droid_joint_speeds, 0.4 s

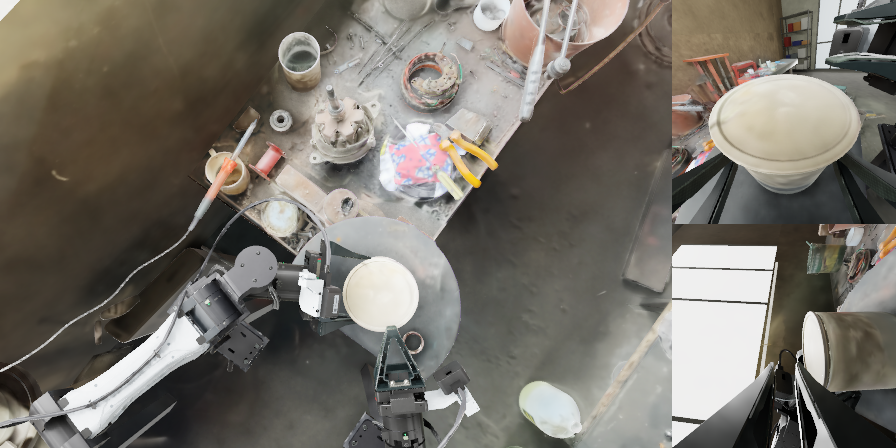R joints 46 35 27 12 4 87, 212 -25 331, 74 67 8, 10 2 -99, 23. L joints -14 46 29 0 44 19, 240 52 253, 50 -84 -21, -86 -49 -11, 97. Camera 240 96 982, 8 6 -99, 59 -81 0

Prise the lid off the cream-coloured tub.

[0.00, -0.11, -0.25, 0.13, -0.01, 0.00, 0.70, -0.91, -0.25, -0.11, -0.03, -1.52, -0.38, 0.14]
